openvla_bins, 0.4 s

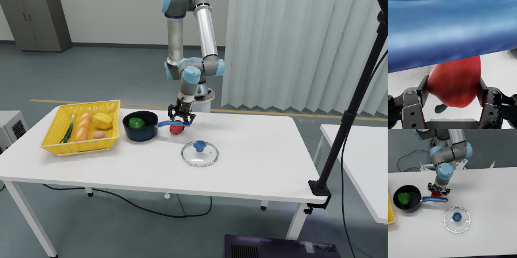R -79 -18 1256, -24 75 62, -90 -40 14, 62. Camera 720, 0 -83 -56

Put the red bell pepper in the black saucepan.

123 111 131 128 129 129 62
